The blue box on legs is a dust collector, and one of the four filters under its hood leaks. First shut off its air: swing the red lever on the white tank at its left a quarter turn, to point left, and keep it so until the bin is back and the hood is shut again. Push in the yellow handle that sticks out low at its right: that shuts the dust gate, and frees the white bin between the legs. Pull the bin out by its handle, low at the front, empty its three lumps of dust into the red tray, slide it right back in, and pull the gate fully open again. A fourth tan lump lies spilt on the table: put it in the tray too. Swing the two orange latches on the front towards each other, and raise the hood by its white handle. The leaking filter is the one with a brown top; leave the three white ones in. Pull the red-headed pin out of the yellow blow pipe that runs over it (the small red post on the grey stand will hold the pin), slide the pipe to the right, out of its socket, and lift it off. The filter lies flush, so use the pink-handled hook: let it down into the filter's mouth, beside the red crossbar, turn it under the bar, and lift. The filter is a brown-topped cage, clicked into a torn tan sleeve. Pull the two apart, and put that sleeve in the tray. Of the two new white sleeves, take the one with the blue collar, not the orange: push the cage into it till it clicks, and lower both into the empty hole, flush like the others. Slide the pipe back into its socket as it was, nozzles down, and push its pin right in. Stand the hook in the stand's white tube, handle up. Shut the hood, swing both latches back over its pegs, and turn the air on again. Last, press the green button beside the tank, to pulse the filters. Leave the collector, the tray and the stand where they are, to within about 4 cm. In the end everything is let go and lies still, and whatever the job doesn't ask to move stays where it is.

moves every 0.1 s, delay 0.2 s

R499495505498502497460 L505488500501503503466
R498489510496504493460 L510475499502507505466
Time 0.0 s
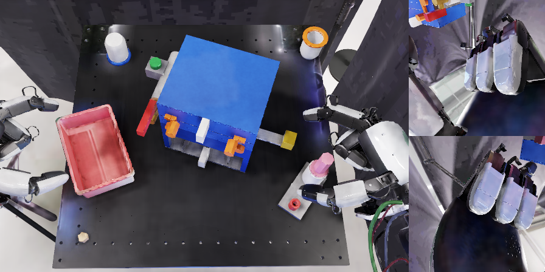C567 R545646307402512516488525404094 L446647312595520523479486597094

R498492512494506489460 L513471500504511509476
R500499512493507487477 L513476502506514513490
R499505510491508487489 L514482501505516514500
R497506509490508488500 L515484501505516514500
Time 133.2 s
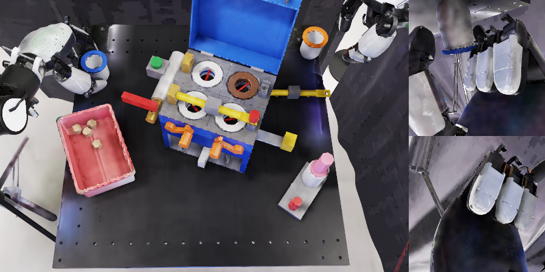C567 R567646360435576499500500400041 L452670361576562521474499596058

L500499500500500499508
L500499501500500500506
L499500501500500500505
L499500500500499500505
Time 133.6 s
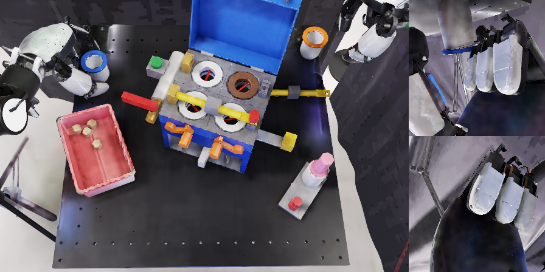C567 R567646360435576499500500400041 L453670361576561521474500597069

L500500500500500500505
hold
hold
L496486498
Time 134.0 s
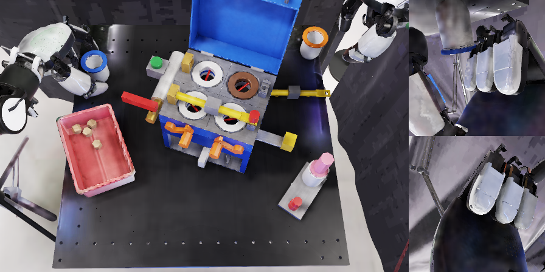C567 R567646360435576499500500400041 L452670361576561521473500596070

L492471497
L492457496502499499500
L492449497504499499500
L505445493508500498500
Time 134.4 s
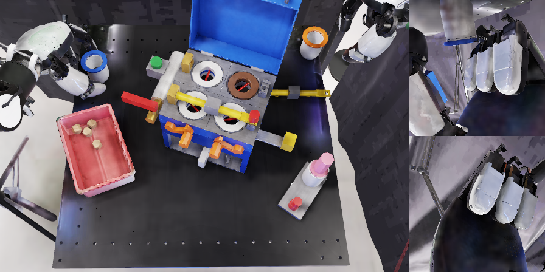C567 R567646360435576499500500400041 L452666359575563519475500597070

L517443489511502498500
L528445485511503497500
L533448482510503497500
L534461482507504498500
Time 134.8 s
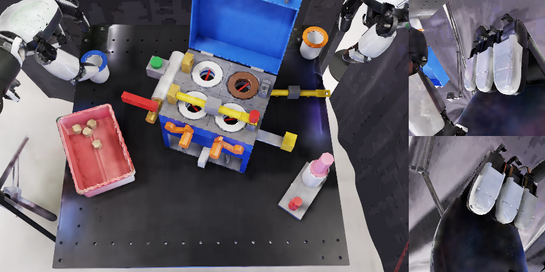C567 R567646360435576499500500400041 L454647357575562525477489597070

L532472483505504498500
L531479484504504499500
L521486489502503499500
L524489488501503500500
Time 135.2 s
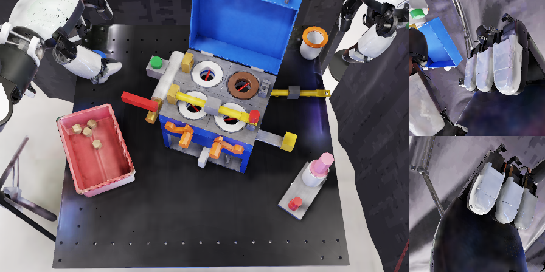C567 R567646360435576499500500400041 L467634350576559526483480596070

L528492486502504502500
L535490485502505501500
L532493486501506500500
L532495485500506501500
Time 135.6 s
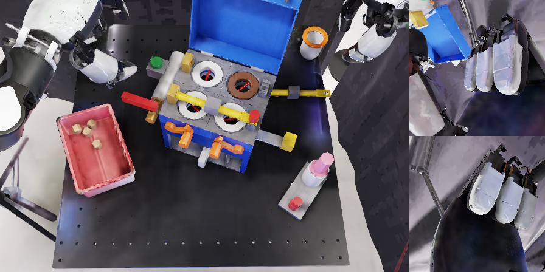C567 R567646360435576499500500400041 L475630346575561525487476596070

L532496484501506504500
L538496482500506503500
L531497486500505501500
L531498485500506502500
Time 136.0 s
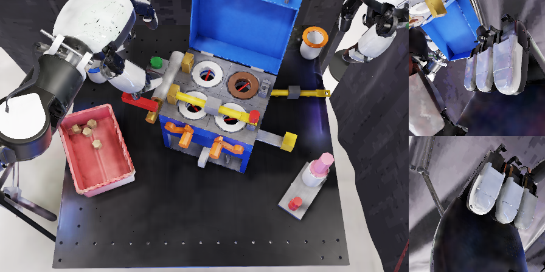C567 R567646360435576499500500400041 L486629341573565521495475597070

L532498485501507505500
L537497482500507505500
L531497485500506502500
L532498484500507502500
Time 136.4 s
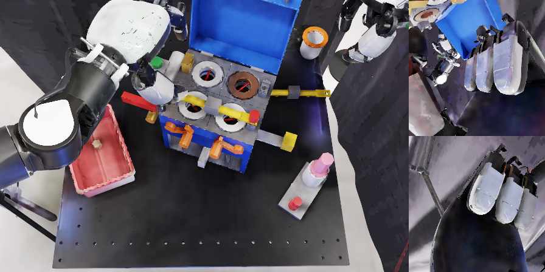C567 R567646360435576499500500400041 L496629336570570516504474596070

L533499484501507506500
L537498483501508507500
L532498484500507503500
L532499484500507504500
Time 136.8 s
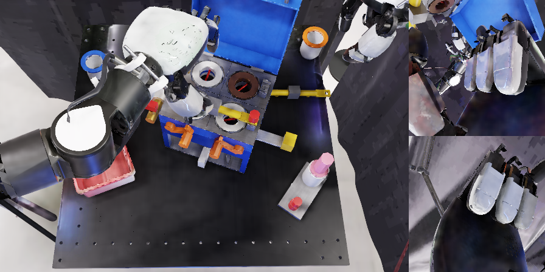C567 R567646360435576499500500400041 L507629331565575511513474596070

L533501484501507507500
L539500482501508508500
L543502480500510509500
L543504480500510509500
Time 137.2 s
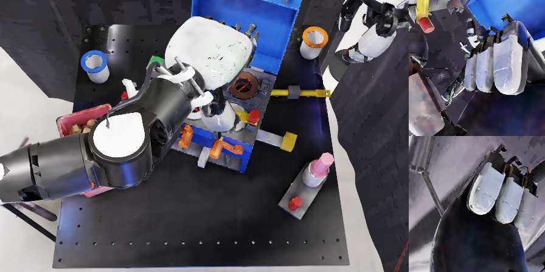C567 R567646360435576499500500400041 L518629325559581506525474593070

L541504480500509509500
L540508480500509511500
L540511480500509512500
L536511482499507510500
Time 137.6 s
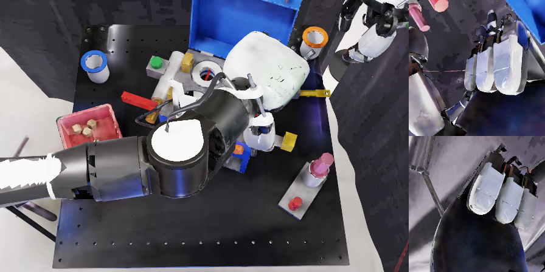C567 R567646360435576499500500400041 L533632317544590501542479588070

L533516483499506511500
L529522485499506513500
L526522486498505511500
L526525484497505513500
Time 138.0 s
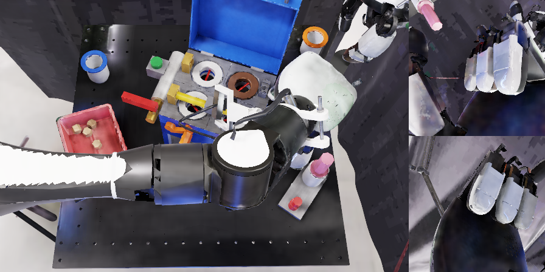C567 R567646360435576499500500400041 L544637313528596499552486584070

L523527486497504515500
L521523487497503511500
L516521489498502505500
L509519494
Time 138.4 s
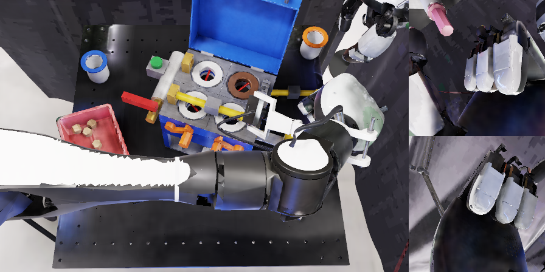C567 R567646360435576499500500400041 L550645310512599495557497582070

L505518497
L503515499
L502509501
L502507500
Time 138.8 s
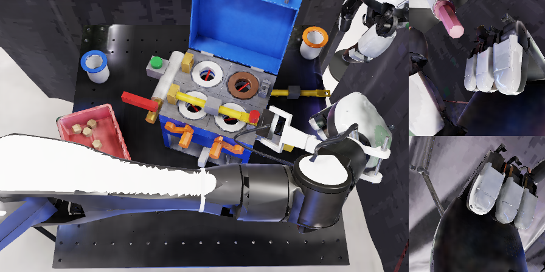C567 R567646360435576499500500400041 L553652307509599494558500581070

L502507500
L501509500
L500510499
L500509499
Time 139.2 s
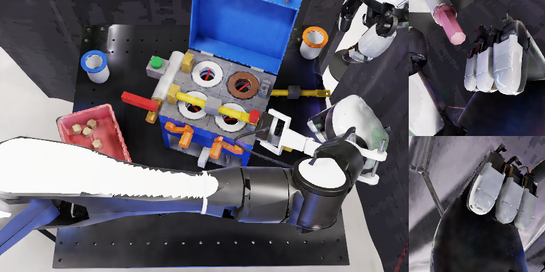C567 R567646360435576499500500400041 L553654308509599494558500581070

L501507500
L501504500
hold
hold
